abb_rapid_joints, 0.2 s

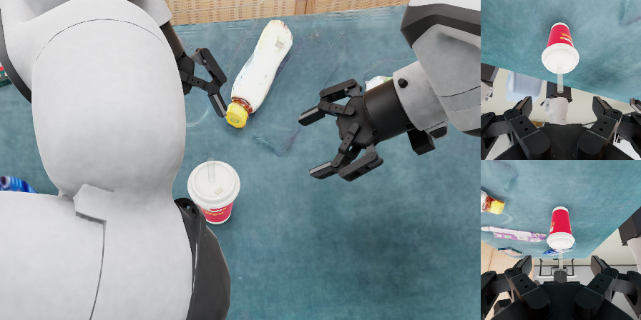R joints 0 4 -9 -135 58 111 -1, 472 -151 207, -1 80 -60, -100 -1 1, 85. L joints 128 -41 -126 -88 -51 70 -66, 506 17 234, -59 -35 -73, 50 -87 2, 85. Camera 93 -2 897, 47 -5 -88, -12 -99 0
T_ROB_R: MoveAbsJ [-0.3,3.7,-8.7,-135.0,57.9,110.7,-0.6], vmax, fine, tool0;
T_ROB_R: g_MoveTo 84.8;
T_ROB_L: MoveAbsJ [128.1,-40.7,-125.6,-87.8,-50.9,70.2,-66.5], vmax, fine, tool0;
T_ROB_L: g_MoveTo 84.8;

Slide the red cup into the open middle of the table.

T_ROB_R: g_MoveTo 84.9;
T_ROB_L: MoveAbsJ [128.6,-40.8,-125.6,-87.2,-50.6,69.3,-67.0], vmax, fine, tool0;
T_ROB_L: g_MoveTo 85.0;
